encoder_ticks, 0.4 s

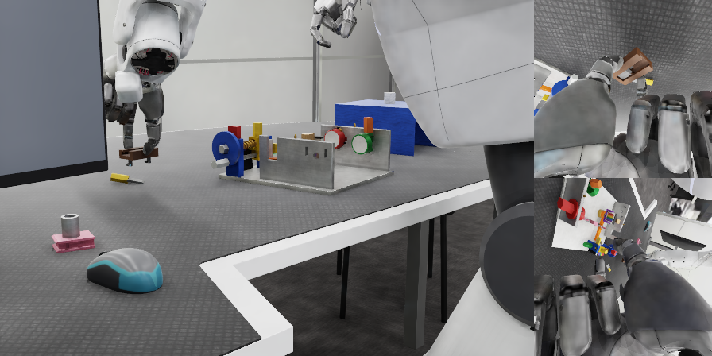R joints 134 -43 -58 77 -44 37 20, 460 -213 266, -51 41 -76, -86 -15 49, 30, tips -52 -77 196, -49 -115 196, -28 -79 94, -8 -80 88, 11 -86 81. L joints 124 -14 -96 89 -34 -36 -1, 510 277 82, 2 1 -100, 100 8 2, 33, tips -50 79 191, -50 124 193, -26 85 90, -5 87 85, 13 92 75. Camera -397 926 251, 67 -72 -20, -73 -68 0
3569,1561,1383,2929,1546,2468,2275,30,-52,-77,196,-49,-115,196,-28,-79,94,-8,-80,88,11,-86,81,3462,1885,961,3058,1659,1644,2032,33,-50,79,191,-50,124,193,-26,85,90,-5,87,85,13,92,75

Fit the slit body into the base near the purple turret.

3569,1561,1383,2929,1546,2468,2275,31,-52,-78,196,-49,-114,196,-28,-79,94,-8,-80,88,11,-86,81,3467,1886,960,3066,1664,1649,2032,20,-50,78,191,-50,124,193,-26,85,90,-5,87,85,13,92,75
